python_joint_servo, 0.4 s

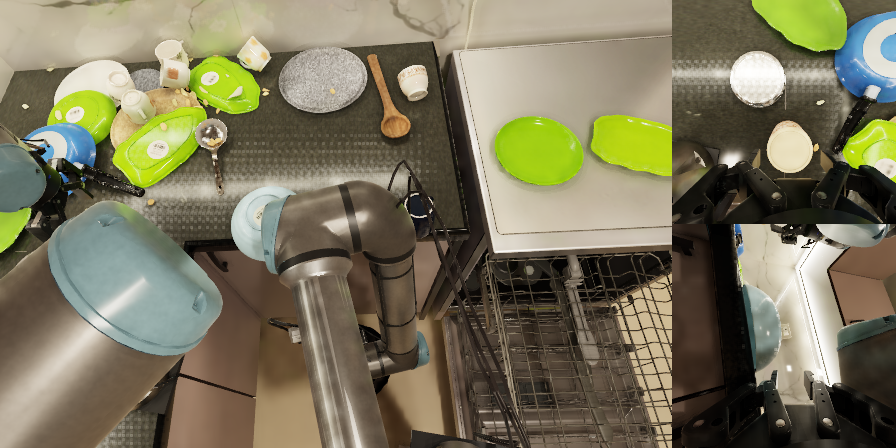R joints 112 -4 120 -320 -90 97, 316 47 40, 78 48 41, -28 -31 91, 41. L joints -32 -58 -143 -69 90 138, 213 477 119, 0 -1 -100, 94 35 0, 88. Camera 38 -145 794, 40 20 -89, 32 -95 -7
right.servo_j([1.956, -0.063, 2.090, -5.593, -1.572, 1.691])
right.gripper.move(0.041)
left.servo_j([-0.556, -1.018, -2.497, -1.205, 1.568, 2.408])
left.gripper.move(0.088)

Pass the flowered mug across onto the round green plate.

right.servo_j([2.070, 0.089, 1.795, -5.655, -1.535, 1.600])
left.servo_j([-0.559, -1.018, -2.496, -1.206, 1.568, 2.406])
left.gripper.move(0.087)
